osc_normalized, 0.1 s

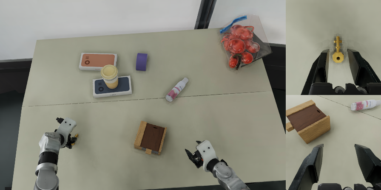R 278 -174 120, 68 52 -52, 60 -80 0, 49. L 329 316 36, 35 -18 -92, -46 -89 0, 28. Camera 48 -8 1058, 43 3 -90, 3 -100 -2

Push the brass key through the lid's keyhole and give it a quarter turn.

[0.000, 0.000, 0.000, 0.000, 0.000, 0.000, -0.23, 0.008, -0.002, -0.021, 0.000, 0.000, 0.000, 0.30]
